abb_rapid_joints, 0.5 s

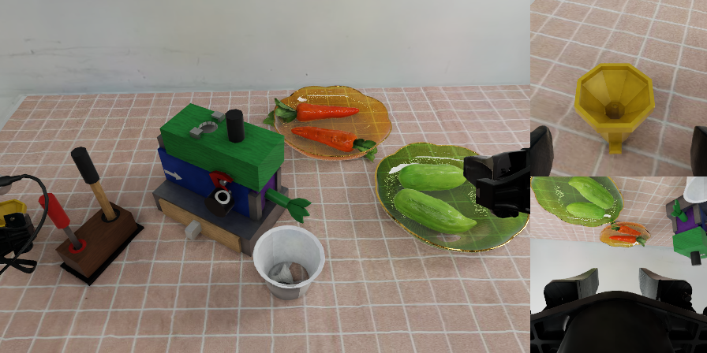R joints 32 52 -46 -34 37 42, 276 -204 272, 84 13 -53, -16 99 0, 51. L joints 23 87 -27 13 -24 -12, 349 421 90, 80 25 -55, 30 -95 1, 75. Camera 13 19 529, 70 1 -71, -1 -100 -3
T_ROB_R: MoveAbsJ [32.4,51.7,-46.4,-34.0,37.3,41.8], vmax, fine, tool0;
T_ROB_R: g_MoveTo 51.3;
T_ROB_L: MoveAbsJ [23.2,87.1,-26.5,13.2,-24.5,-12.0], vmax, fine, tool0;
T_ROB_L: g_MoveTo 74.7;

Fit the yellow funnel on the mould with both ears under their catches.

T_ROB_R: g_MoveTo 52.3;
T_ROB_L: MoveAbsJ [23.4,89.7,-28.3,11.1,-25.7,-9.8], vmax, fine, tool0;
T_ROB_L: g_MoveTo 75.5;
